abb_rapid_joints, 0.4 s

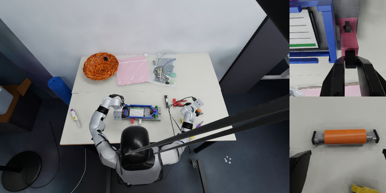R joints -37 -36 -24 18 68 48 -61, 329 -395 63, 38 -59 -71, -85 -53 -2, 81. L joints -85 44 -53 32 34 -71 -70, 344 122 102, 25 -2 -97, 10 100 1, 12. Camera -104 -33 1046, 49 -1 -87, -5 -100 -2
T_ROB_R: MoveAbsJ [-37.1,-35.6,-24.2,17.8,68.5,47.8,-60.5], vmax, fine, tool0;
T_ROB_R: g_MoveTo 80.6;
T_ROB_L: MoveAbsJ [-85.0,44.2,-52.7,31.6,33.8,-70.9,-70.5], vmax, fine, tool0;
T_ROB_L: g_MoveTo 11.8;

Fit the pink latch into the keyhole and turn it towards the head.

T_ROB_R: MoveAbsJ [-37.0,-35.8,-24.0,17.6,68.5,47.8,-60.5], vmax, fine, tool0;
T_ROB_R: g_MoveTo 81.1;
T_ROB_L: MoveAbsJ [-83.5,44.6,-52.3,29.2,34.6,-69.0,-70.3], vmax, fine, tool0;
T_ROB_L: g_MoveTo 0.0;
